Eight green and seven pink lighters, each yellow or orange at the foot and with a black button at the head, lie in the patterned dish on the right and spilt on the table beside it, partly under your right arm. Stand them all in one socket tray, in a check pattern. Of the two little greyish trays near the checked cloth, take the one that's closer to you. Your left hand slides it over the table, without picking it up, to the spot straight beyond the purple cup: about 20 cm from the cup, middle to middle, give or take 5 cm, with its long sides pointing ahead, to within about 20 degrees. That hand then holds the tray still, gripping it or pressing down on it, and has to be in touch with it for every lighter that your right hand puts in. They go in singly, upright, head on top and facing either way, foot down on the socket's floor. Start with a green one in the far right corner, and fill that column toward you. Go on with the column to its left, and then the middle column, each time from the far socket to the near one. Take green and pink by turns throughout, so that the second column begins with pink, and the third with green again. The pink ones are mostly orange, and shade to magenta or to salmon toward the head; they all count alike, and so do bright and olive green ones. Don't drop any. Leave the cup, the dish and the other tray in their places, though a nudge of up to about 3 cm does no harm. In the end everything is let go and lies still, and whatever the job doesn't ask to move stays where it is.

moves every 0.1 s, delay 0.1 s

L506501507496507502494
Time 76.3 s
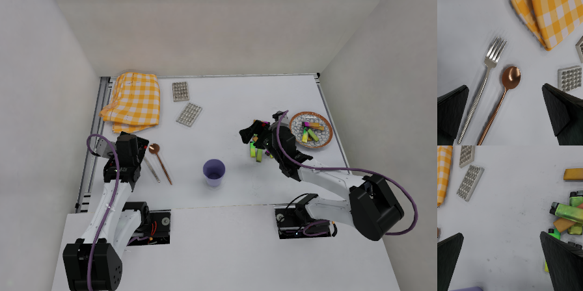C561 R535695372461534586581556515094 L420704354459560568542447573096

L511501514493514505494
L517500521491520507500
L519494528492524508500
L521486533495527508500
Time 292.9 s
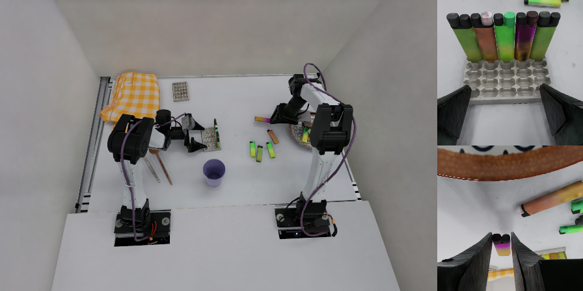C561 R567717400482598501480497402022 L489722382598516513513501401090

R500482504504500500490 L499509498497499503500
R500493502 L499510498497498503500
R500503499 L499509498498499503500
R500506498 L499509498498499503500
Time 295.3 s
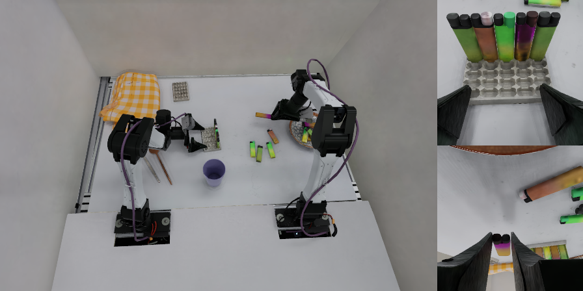C561 R567712401482598505481501402022 L489722382598516513513501401090

R500499501512434496490 L499510498497499503500
R500496500514423496490 L499510498497499503500
R500494496515417496490 L499509499498499502500
R500493494515414495490 L499509498498499503500
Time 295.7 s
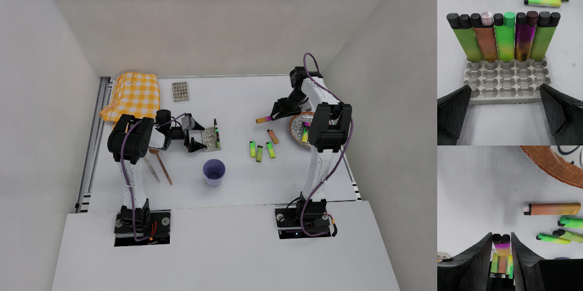C561 R567713403481598505534511406022 L489722382598516513513501401090

R498493493515413495490 L499509498498498503500
R496493494515411495490 L499509498497499503500
R496494495515411495490 L499509498498499503500
R498495496515411495490 L499509498497498503500
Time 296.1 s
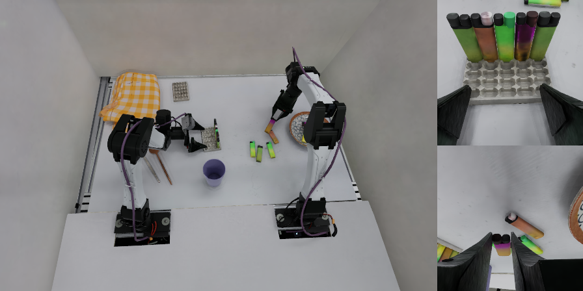C561 R568713402481598504590519460022 L489722382598516513513501401090

R489483496516430500490 L499509499498499502500
R479469498517448506490 L499509498498499503500
R470457499518463511490 L499509498497499503500
R462445499519471515490 L499510498497499503500
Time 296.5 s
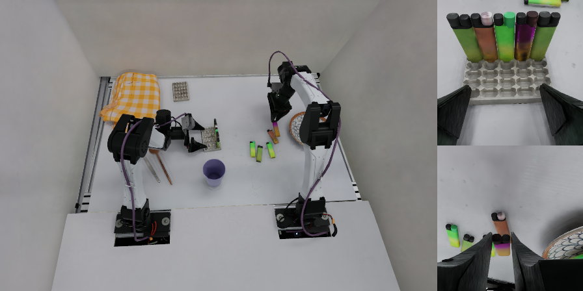C561 R566713401479598502595520523022 L489722382598516513513501401090

R458437498521474518490 L499509498498499503500
R454436498521475519490 L499509498498499503500
R452442496520476520490 L499509498498499503500
R450448495518476520490 L499509499498499503500
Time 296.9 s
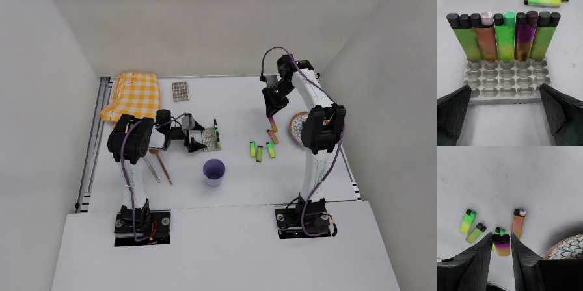C561 R557700400465593508584528547022 L489722382598516513513501401090

R448453495518476520490 L499509498498499503500
R446454495519476520490 L499509499498498503500
R443454496520477520490 L499509498498499503500
R442454495521477521490 L499509498498499503500
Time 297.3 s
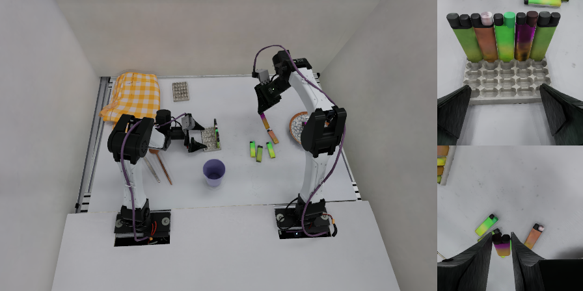C561 R545693398449586509568533565022 L489722382598516513513501401090

R441456495522477521490 L499509498498499503500
R441458494522477521490 L499509498498499503500
R441460495522477521490 L499509499498498502500
R441459495522476522490 L499509499498498502500
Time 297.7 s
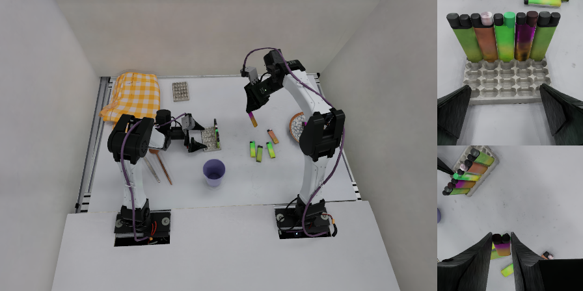C561 R531688396435576508550533580022 L489722382598516513513501401090

R441459495522476522490 L499509498497499503500
R442459494522476523490 L499510498497499503500
R442460492522476523490 L499510498497499503500
R442462491522476523490 L499509499498499503500
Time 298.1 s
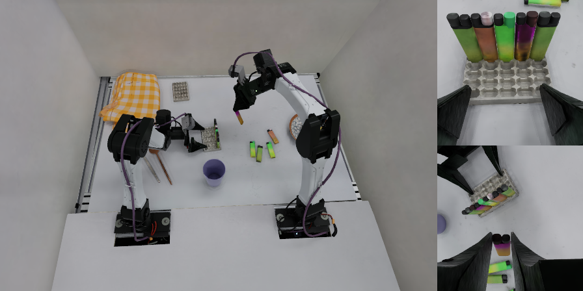C561 R517684395423564504528528592022 L489722382598516513513501401090

R442464491522476523490 L499509498498499503500
R442465491522476523490 L499509499498499503500
R442469491521476523490 L499509499498498503500
R442474491520476522490 L499509498498499503500
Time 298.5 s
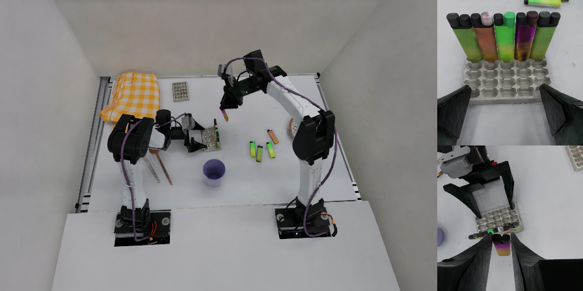C561 R503678393414550498506516599022 L489722382598516513513501401090

R452490493514481516490 L499509498498499503500
R463502494511486511490 L499509498497499503500
R476508497508491508490 L499509499498498503500
R484512498508494507490 L499509499498498503500
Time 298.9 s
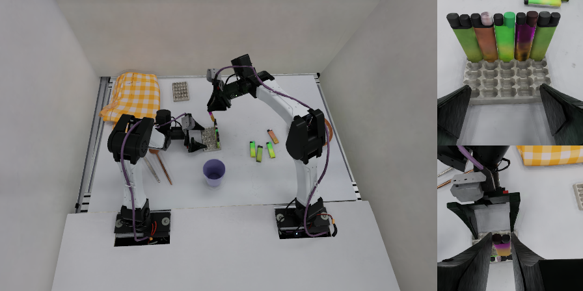C561 R491681392410542489491507599022 L489722382598516513513501401090

R489519498506495507490 L499509498498499503500
R491522497505495506490 L499509498497499503500
R491518499506495507490 L499509498497499503500
R492514500506495507490 L499509499498499503500
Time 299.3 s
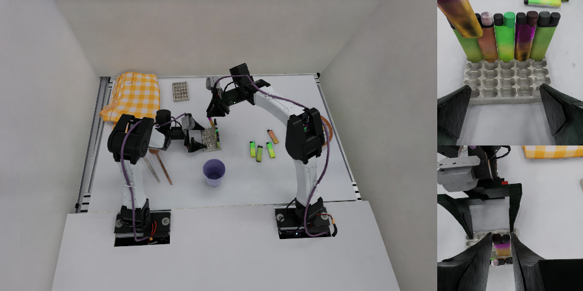C561 R491690391410542489491507599022 L489722382598516513513501401090

R492507501506495507490 L499509498498498503500
R494505501505495506490 L499509498498499503500
R496503501505496506490 L499509498498499503500
R498503500504496506490 L499509498497499503500
